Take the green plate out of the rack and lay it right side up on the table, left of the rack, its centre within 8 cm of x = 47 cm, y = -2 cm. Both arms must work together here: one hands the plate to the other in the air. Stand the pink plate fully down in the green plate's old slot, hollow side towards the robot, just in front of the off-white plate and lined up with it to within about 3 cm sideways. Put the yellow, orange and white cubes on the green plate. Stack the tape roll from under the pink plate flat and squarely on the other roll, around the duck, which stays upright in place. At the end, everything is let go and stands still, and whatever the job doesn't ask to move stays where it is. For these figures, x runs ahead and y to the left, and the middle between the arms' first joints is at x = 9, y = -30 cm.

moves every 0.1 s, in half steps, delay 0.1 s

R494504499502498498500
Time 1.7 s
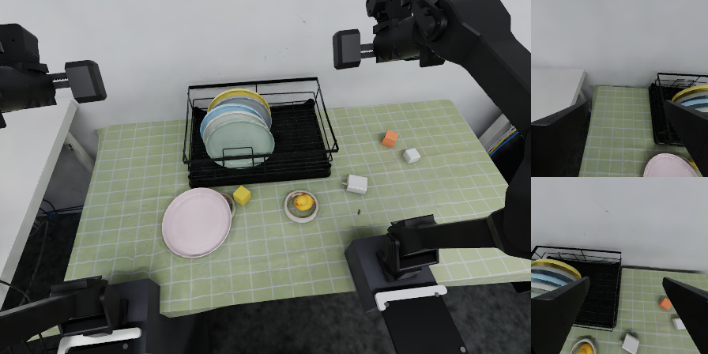C557 R552589384486565575598501518087 L409588357489563577599499515087

R486506496505494494500
R469516492512486487500
R461524491514482481500
R445530488521474476500
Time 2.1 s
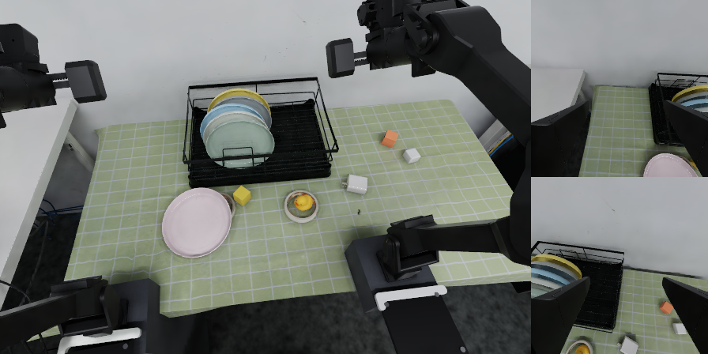C557 R548592383484563576597495524086 L409588357489563577599499515086

R435536487523470474500
R431542484525468471500
R429542484525470471500
R429540484527468471483
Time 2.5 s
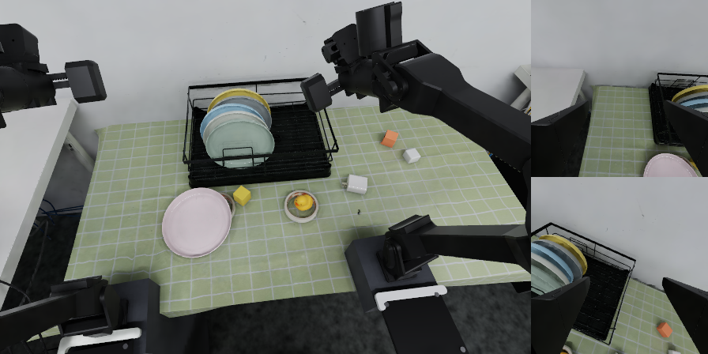C557 R535600380478554581586472542086 L409588357489563577599499515086

R430542482525468471483
R432542482526468469468
R428542482526468469483
R429542484527468471474
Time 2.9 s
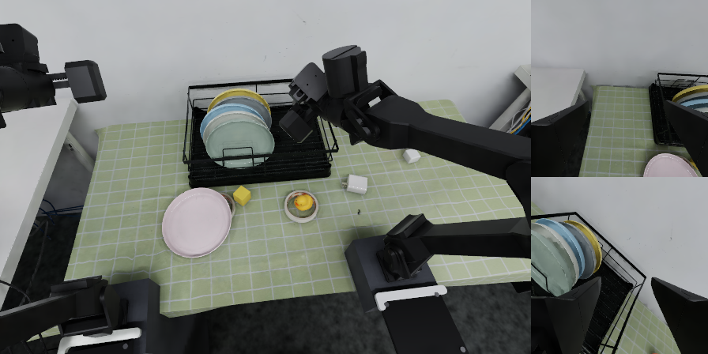C557 R521609376468544584567447553049 L409588357489563577599499515086

R429542484527468471500
R428542482525468471500
R428542482526470469506
R433538484525472473500
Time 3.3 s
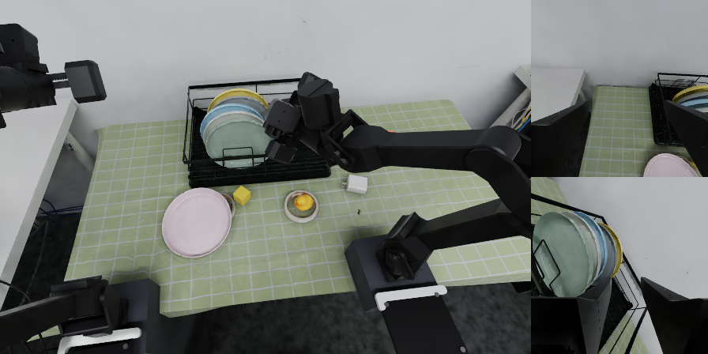C557 R507618372457537582541426554034 L409588357489563577599499515086

R437538485523472474500
R449532486519476478500
R457526489516480482500
R471518493511488489500
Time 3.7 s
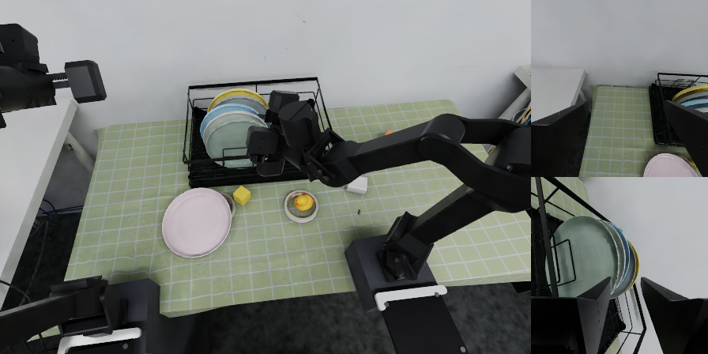C557 R496625369448533579517414548035 L409588357489563577599499515086

R483510494507492493500
R492504497
R496500500
hold
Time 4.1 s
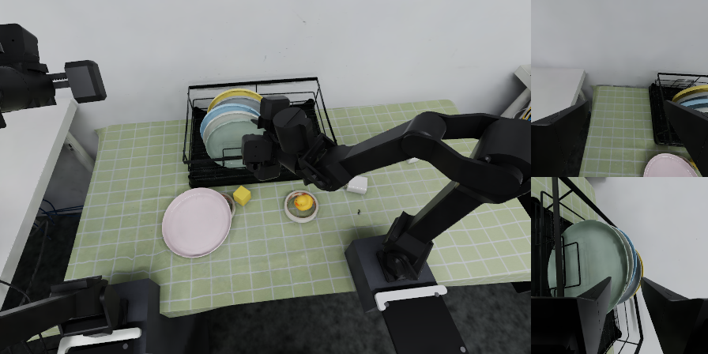C557 R493627368445532577511411545035 L409588357489563577599499515086

hold
hold
R491500509
R482502520
R474504533
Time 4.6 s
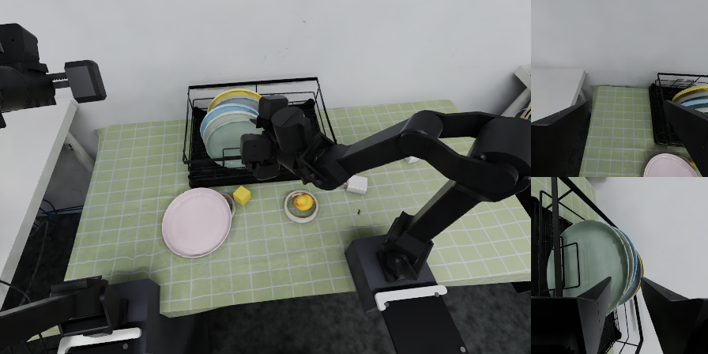C557 R492627369445532577510411545035 L409588357489563577599499515086

R471510541
R476510535500500500487
R481508526498500500487
R490504513500500500477
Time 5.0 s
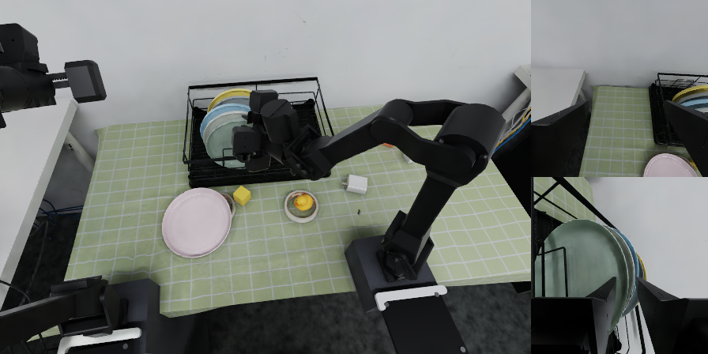C557 R487629376445533577511412545020 L409588357489563577599499515086

R498502504500500500483
R500500500500500500489
hold
hold
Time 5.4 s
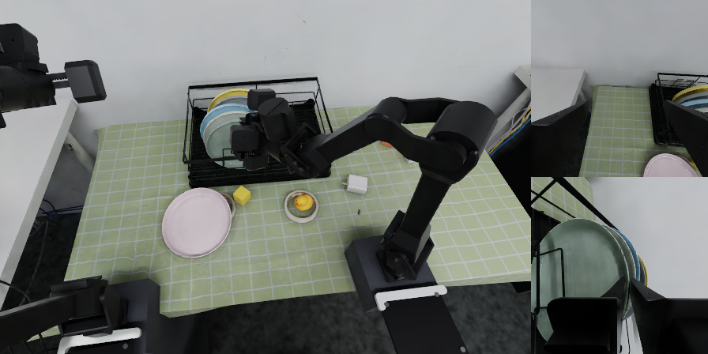C557 R486630377445533577511412546003 L409588357489563577599499515086

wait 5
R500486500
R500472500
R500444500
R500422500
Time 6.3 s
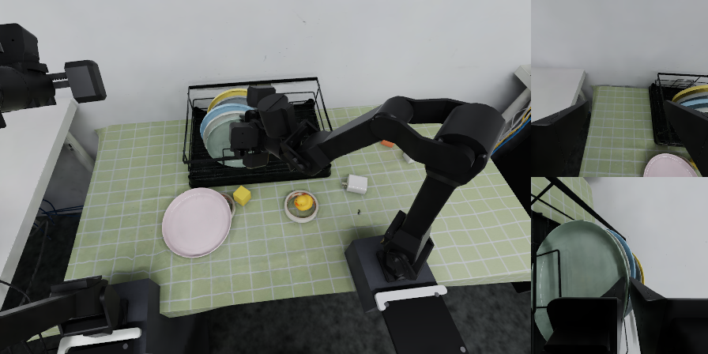C557 R486626377445533577510412546003 L409588357489563577599499515086

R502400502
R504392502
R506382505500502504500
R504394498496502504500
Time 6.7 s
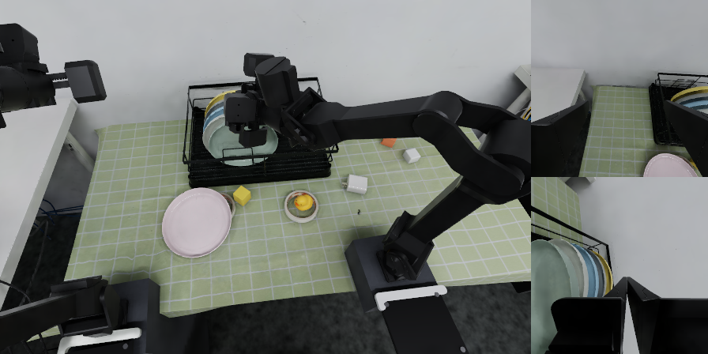C557 R485606378445533577511412545000 L409588357489563577599499515086

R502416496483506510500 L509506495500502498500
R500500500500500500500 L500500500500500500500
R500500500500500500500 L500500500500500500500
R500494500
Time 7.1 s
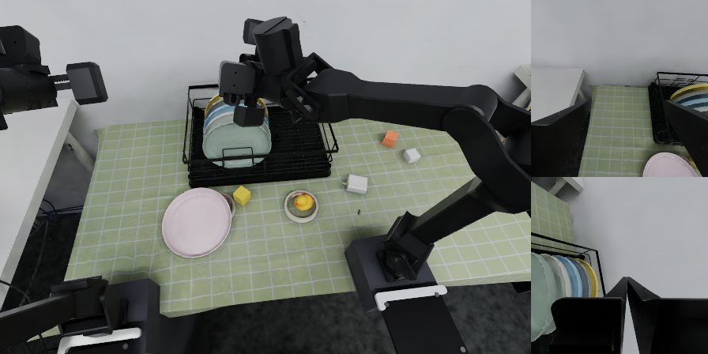C557 R485595378445533577515413548000 L409588357489563577599499515086

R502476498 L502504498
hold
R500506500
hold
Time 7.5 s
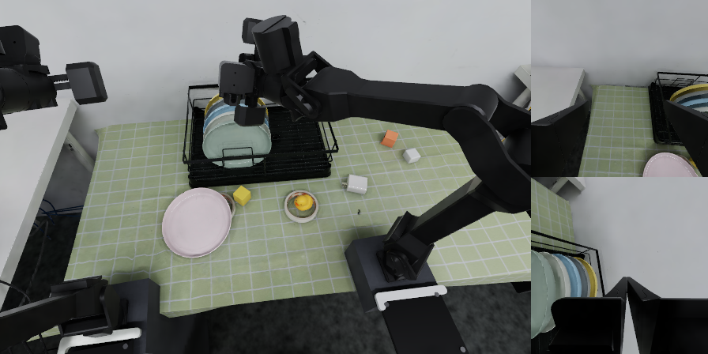C557 R485593378445534577515414549000 L409589357489563577599499515086

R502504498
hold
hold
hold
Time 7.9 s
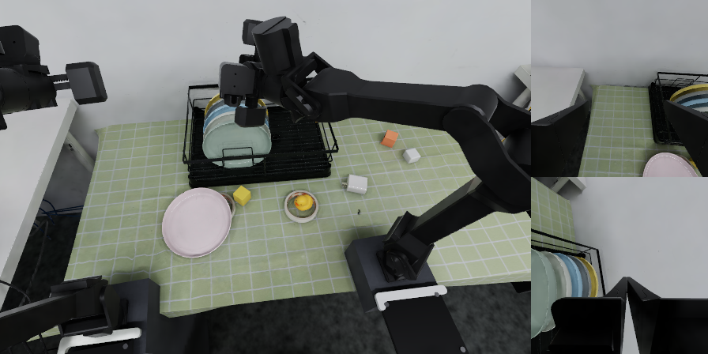C557 R485594378446534576515414549000 L409589357489563577599499515086

hold
R501510492
R504518484504500498500
R510544469506498499532
R517562456508498499532
R518590462508498497527
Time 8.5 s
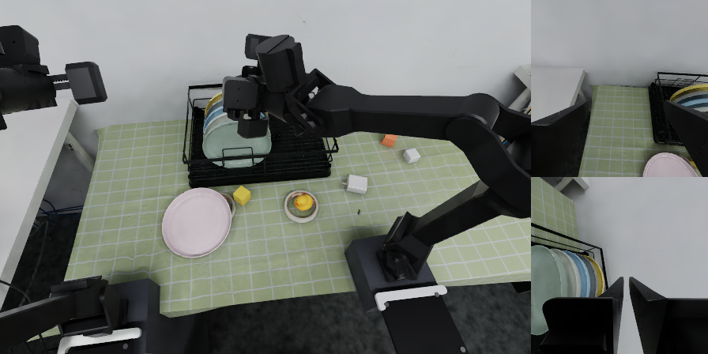C557 R487600373445533577514413547018 L409589357489563577599499515086

R518610470506498497505
R514602483
R512588487
R507556495
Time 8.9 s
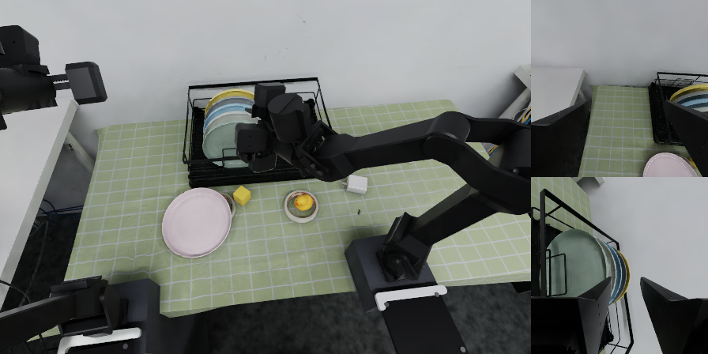C557 R490618367444531577511411544034 L409589357489563577599499515086

R504536496
R500514498
R502506500
hold
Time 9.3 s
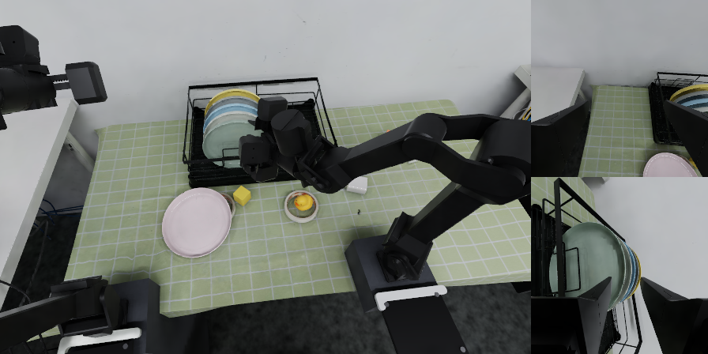C557 R491625366444531577511411544034 L409589357489563577599499515086

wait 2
R491504511502500500500
R484510520
R474512535
R468516547
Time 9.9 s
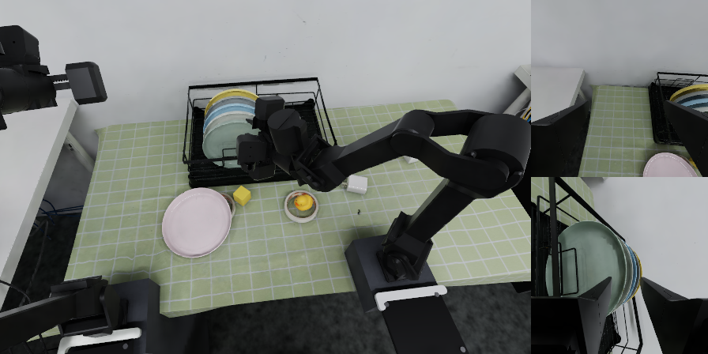C557 R489627369445530578512411543034 L409589357489563577599499515086

R471512539502500500488
R479508526502500500488
R490504513500502500477
R497502506500502500482
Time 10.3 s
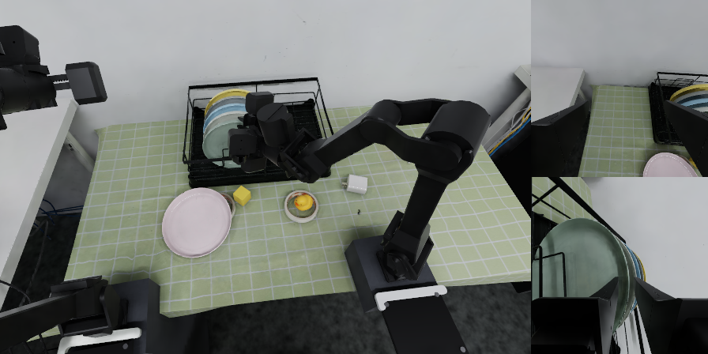C557 R484630376445530578512410543015 L409589357489563577599499515086

R498500500500500500489
hold
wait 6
R500488500
R502476500
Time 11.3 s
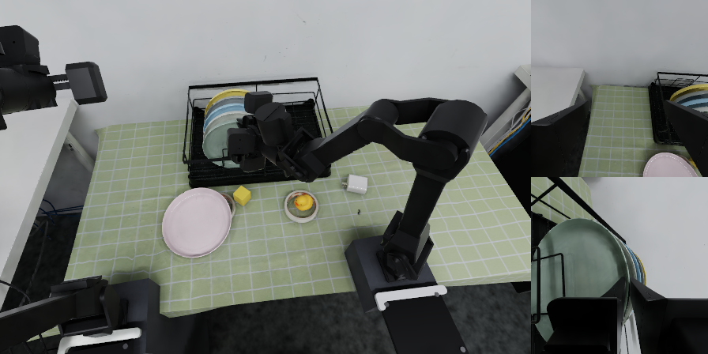C557 R484630376445530578511410543003 L409589357489563577599499515086

R502456502
R500440502
R502434502
R502434502
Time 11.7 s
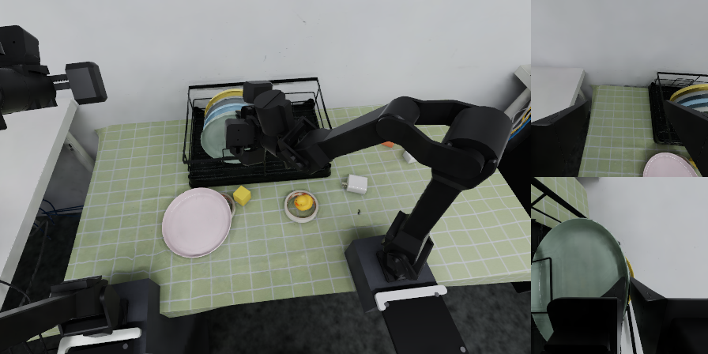C557 R484621376445531578511410543003 L409589357489563577599499515086

R502432504
R502430502
R502428502
R502426502
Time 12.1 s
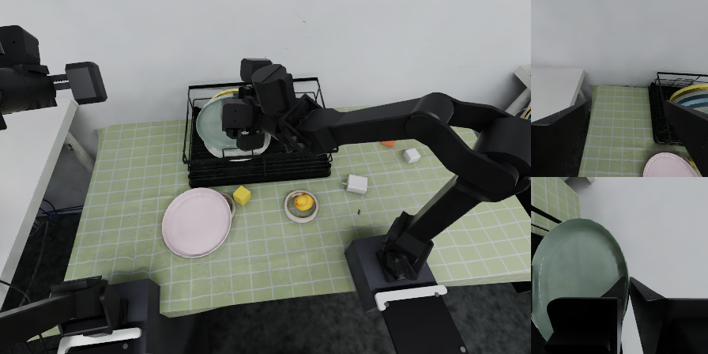C557 R484609377445531578511410543003 L409589357489563577599499515086

R502418500496502504497
R502408498491504509497
R503434492476508517497 L508506497500502498500
R501464488465512524497 L519512492498504496500
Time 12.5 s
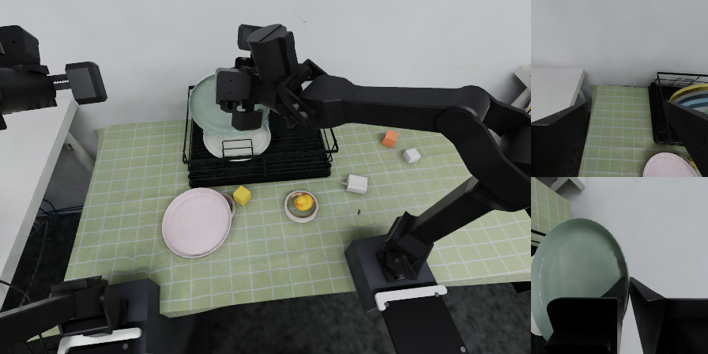C557 R484593377446533577515413547003 L409589357489563577599499515086

R500498486456514529497 L541530478497506488500
R500516484452516531497 L558540468498508484500
R500536482450516533497 L579556457497512477465
R502544484450516533497 L590562450497512473465
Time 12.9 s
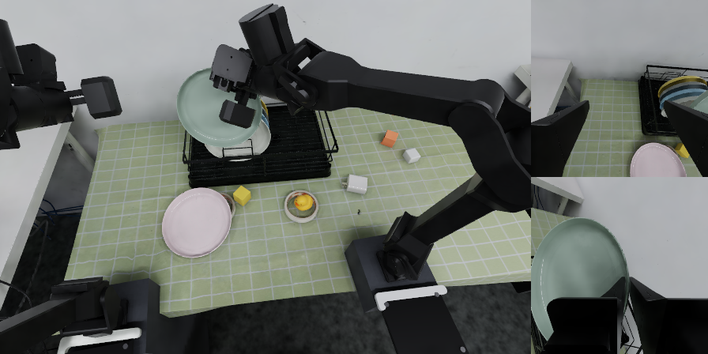C557 R484593374447545572537436567003 L418595352498564576599490510079

R500552482452516531497 L592562448495514471462
R500556484454516529497 L588560450495512473483
R500556484456514529497 L573548458496510479500
R500552486459512527497 L558538466498508484500
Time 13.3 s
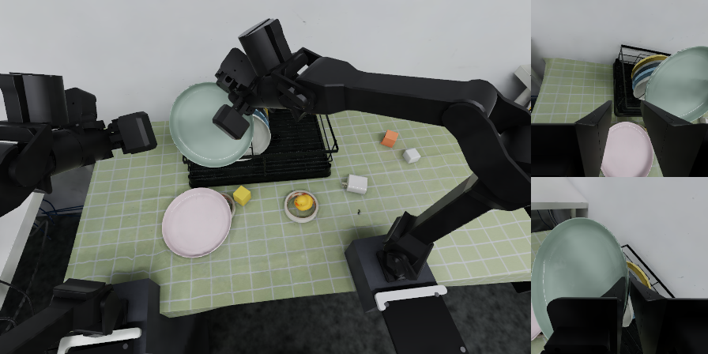C557 R484603370446555563554465577003 L434605343515565574597474503033

R499540488465510522497 L538524480499506488500
R499532490474510517497 L526516487499504492500
R501518492483506512497 L509508495
R498512496489504509497 L502504496
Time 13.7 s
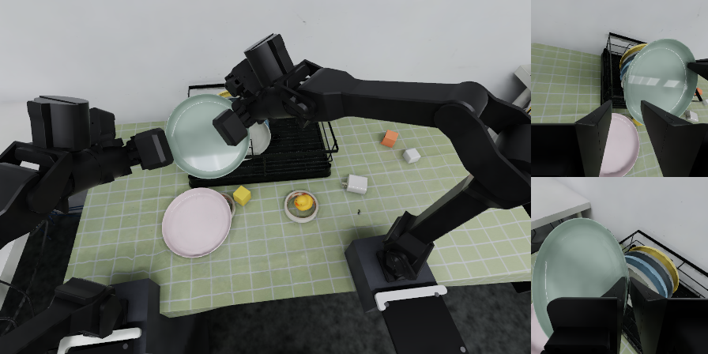C557 R484612367442561554565495576003 L443611338524564573594465499033

R498502500495502506497
hold
hold
hold
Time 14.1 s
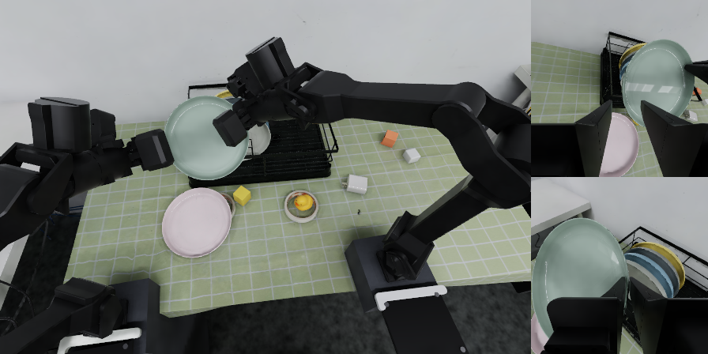C557 R484613367441561552566500575003 L443611338524564573594465500033

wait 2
L503508510500504500500
L506512521500506500500
L510526537500510502500
L512536550502514502500
L514538550502512500500
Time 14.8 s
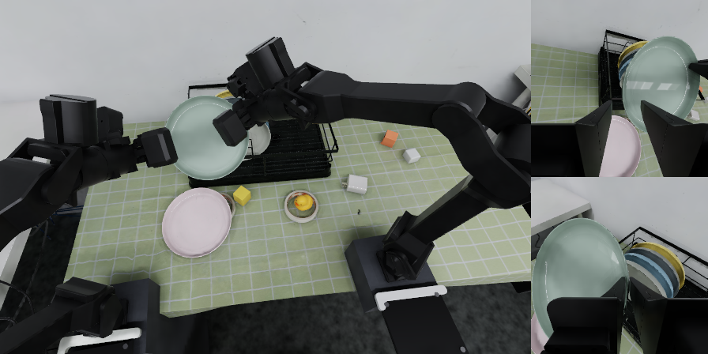C557 R484613367441561552566500575003 L444614342526564572594466496033

L517534544500506500500
L514528532500502500489
L509522523500500500489
L505512513500500500477
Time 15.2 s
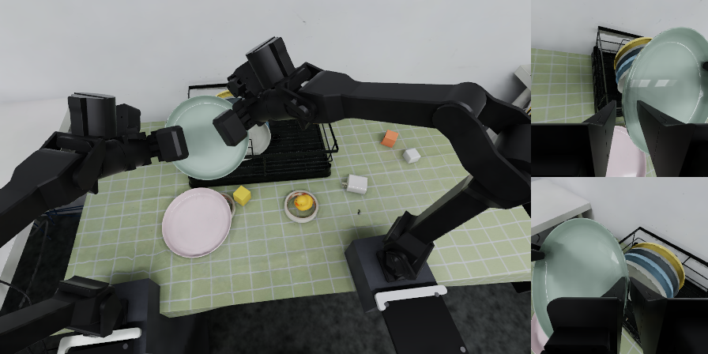C557 R484613367441561552566500575003 L447622351531564571593466490022

L502502504500500500481
L500498502500500500490
hold
hold
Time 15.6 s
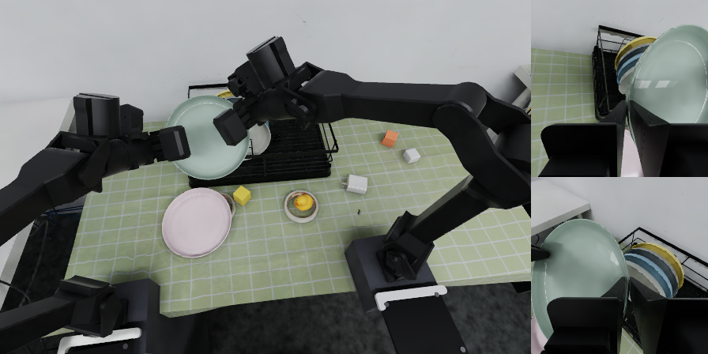C557 R485613367441561553566500575003 L447623352530564571594466491003

L502496500
hold
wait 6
R500500498500500500531
R500500498500500500531
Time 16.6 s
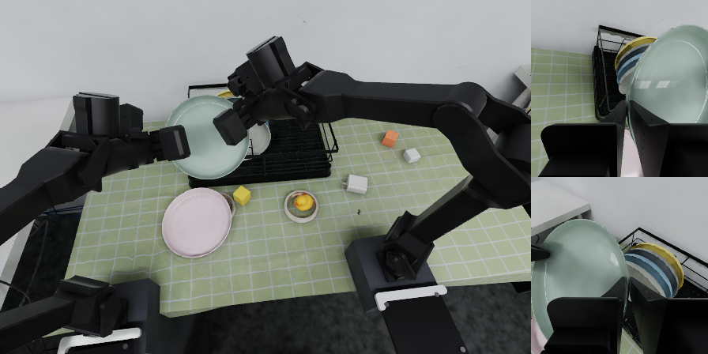C557 R484613367441561553566500575006 L447623352530564570594466491003

R500502500500500500525
hold
hold
hold
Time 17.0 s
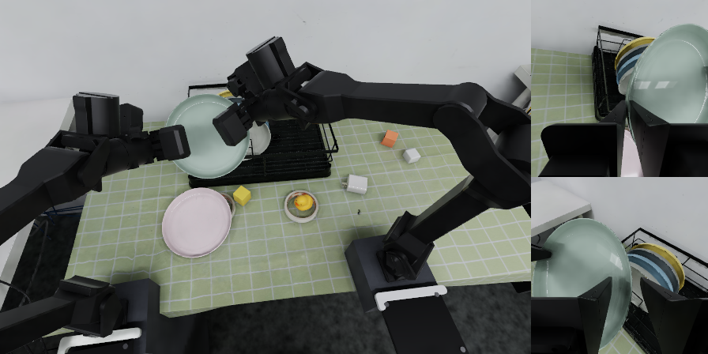C557 R484613367440561553566500575033 L447622352530564570594466491003

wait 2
R509492493
R516484486
R534470468
R550460453498502500500
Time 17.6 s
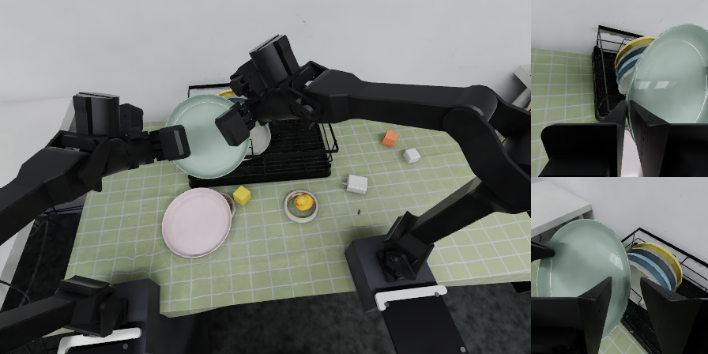C557 R487611365440561553566500575033 L447623352530564570594466491003

R543484437492510499500 L491506495498498500498
R532512429486516500500 L485512490496498498498
R511556425478524499500 L462522480492492497498
R496578427476528499500 L443528469488488497498
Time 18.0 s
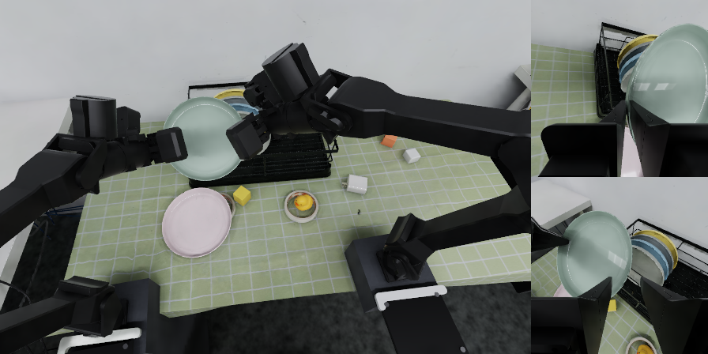C557 R493609352444564553571505570033 L445624351530565570593465493003

R481596437476530499500 L418530460485484494498
R472604448476528501500 L403532455481482492498
R465608454476528501500 L404524459481480494498
R463608454476528501500 L412518462480480496498
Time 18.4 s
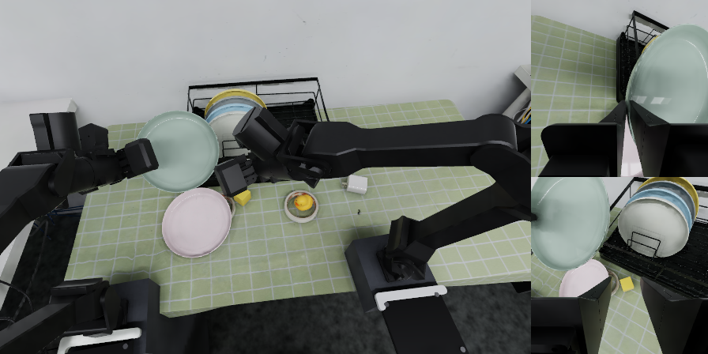C557 R490629339456573552584514553033 L428630343525572565592461509003

R467602458478528499500 L409514465478478499498
R468600460480526500500 L401514465476472499498
R474580467484522500500 L409536471472472495498
R477564471486518500500 L416554478473474491498
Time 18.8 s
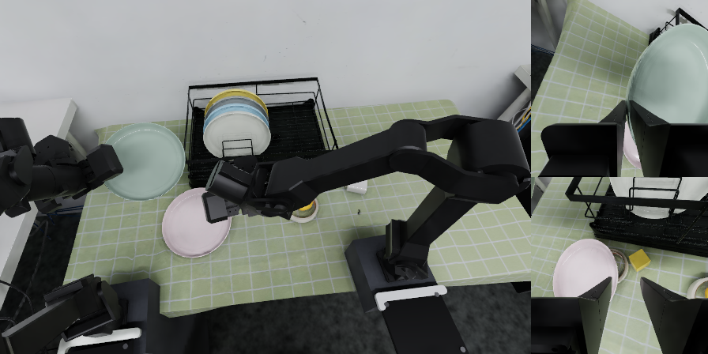C557 R484649331466581548592519534033 L410633336516581556587462530003

R484538484490512501500 L437578491476476485498
R491526489494508501500 L452592501480476484498
R494510497 L473598509481478486498
R498504500 L485592512483480488498
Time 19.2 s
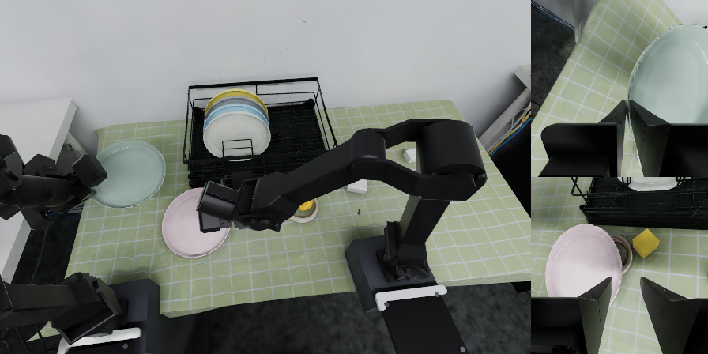C557 R482657327470584546595521525033 L398649334515588545577461551003

L494580513485484492498
L499566512487488494498
L499544508490492497498
L501528506494496497498
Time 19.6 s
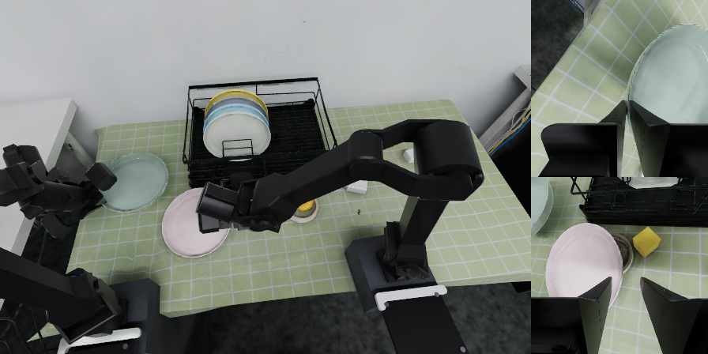C557 R482657327470584546595521524033 L397664336515591538569463563003

L500512504
hold
hold
hold
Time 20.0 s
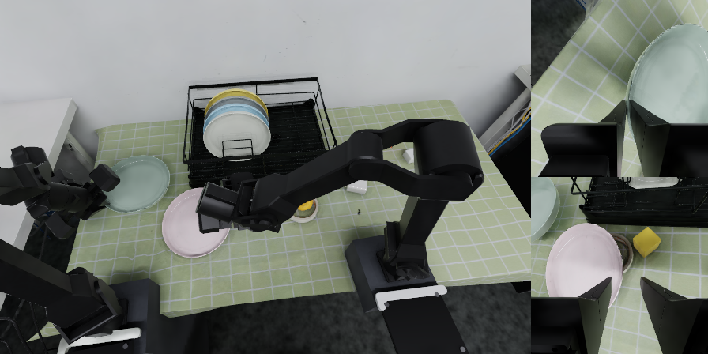C557 R482657327470584546595521524033 L397666337516592536568463564003

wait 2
L500512500
L500524498502502500498
L500532500504504502498
L498538500
L500532502
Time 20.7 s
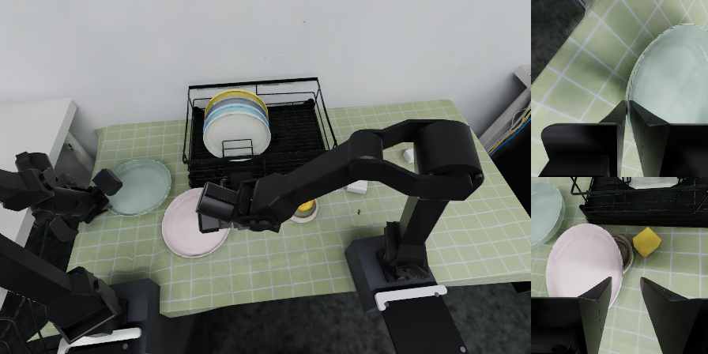C557 R482657327470583546595521524033 L397671337515592537569463563003

L498524500
L500512498500502500516
L500504498500502500516
L500500498500500500514
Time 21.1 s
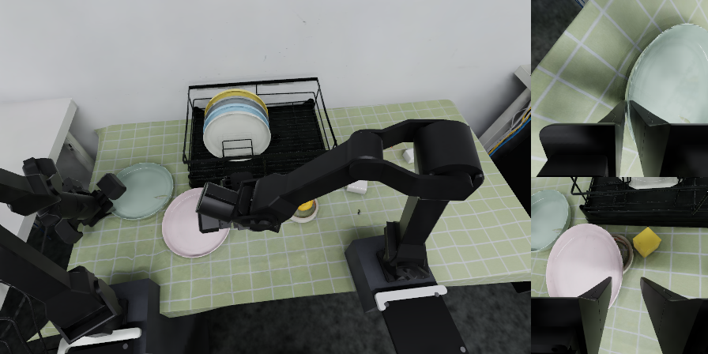C557 R482657327470583546595521524033 L397675337515592537569463562013

hold
hold
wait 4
R494512503 L500492496
R487524507 L497482492
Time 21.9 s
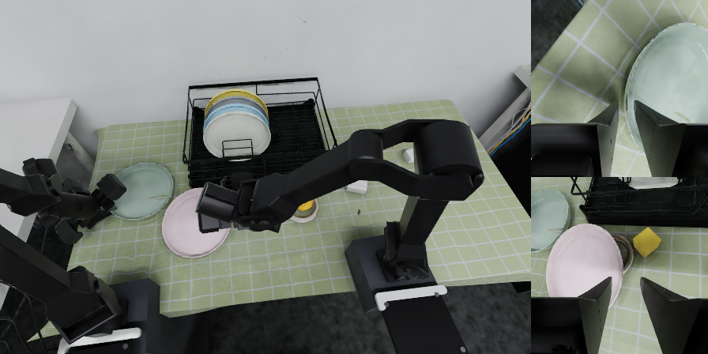C557 R482657327470583546595521524033 L397675337515592537569463562017

R480540516500498502500 L494466485
R477548522 L492456481
R482540520500500502488 L494464485
R488530515500500500488 L495476489
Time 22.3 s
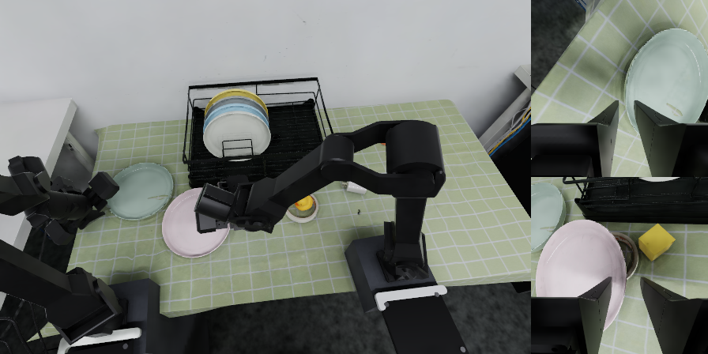C557 R478665331469583546594522525029 L396668334515592537569463562017

R493514507500500500476 L498488496
R496504502498500500484 L498496498
R498498500500500500489 L500500500
hold
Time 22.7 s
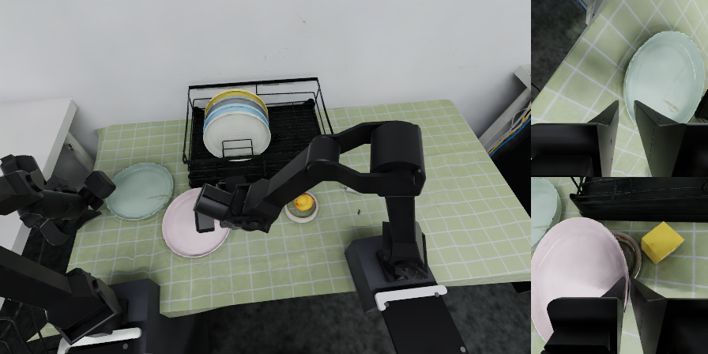C557 R477668332469583546594522525003 L396666333516592537569463562017

hold
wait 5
R502488502
R502476500
R500442502
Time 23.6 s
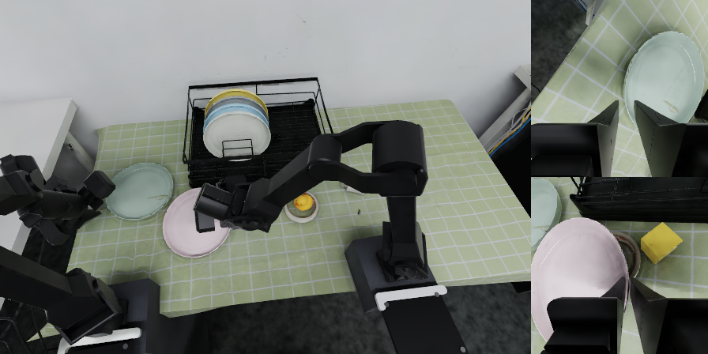C557 R477667332469584545594521525003 L395666333515592537569463562017

R498418500
R498410504506492497498
R500416504513484491498
R499416508518472486498
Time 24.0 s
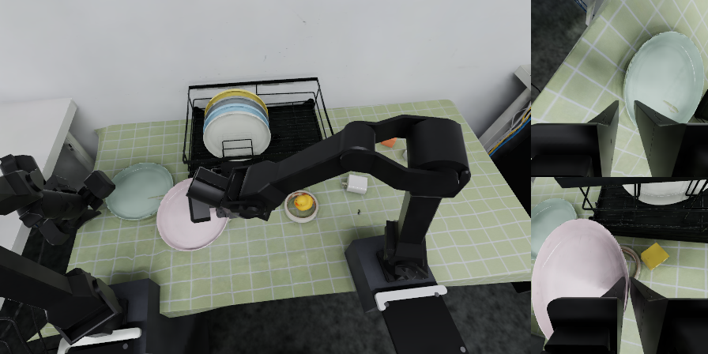C557 R477652332469583546594519529003 L395666333515591537569463562017

R501412512520466484498
R502412516524460485498
R502410518526460485498
R503410523528462487498
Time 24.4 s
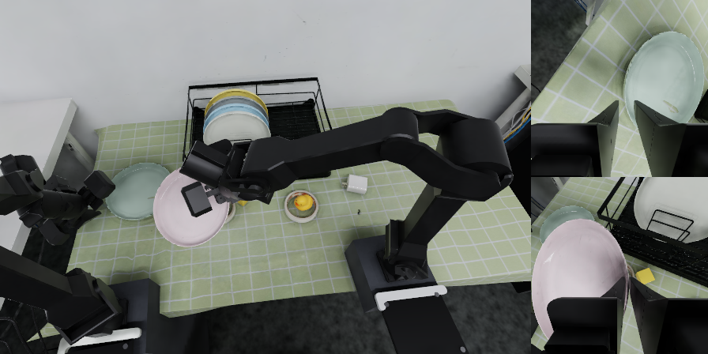C557 R477635335465580549585504553003 L395666333515591537569463562017

R507410525530462487498
R509414531531464489498
R510416535535466490498
R513418546538470488498
